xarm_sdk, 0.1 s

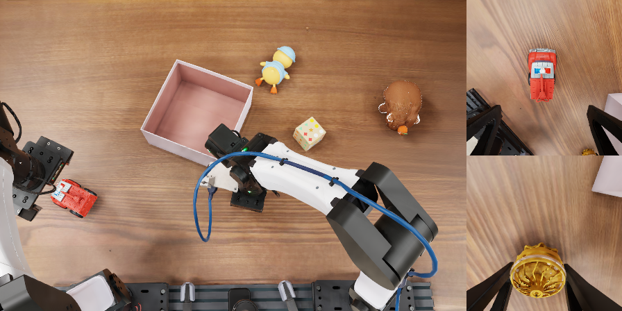R 221 -23 23, -2 -1 -100, 97 -23 -1, 51. L 214 359 156, 6 3 -100, 90 -44 4, 92. Camera 29 25 884, 31 -1 -95, -1 -100 1
right.set_servo_cartesian([220.6, -23.2, 22.6, -179.2, 0.7, 76.7])
right.set_gripper_position(453)
left.set_servo_cartesian([214.2, 359.1, 156.2, 177.8, -3.2, 63.8])
left.set_gripper_position(815)

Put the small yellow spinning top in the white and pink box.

right.set_servo_cartesian([223.7, -22.1, 48.8, -180.3, -0.6, 76.2])
right.set_gripper_position(92)
left.set_servo_cartesian([214.3, 359.1, 156.3, 177.8, -3.1, 63.9])
left.set_gripper_position(803)
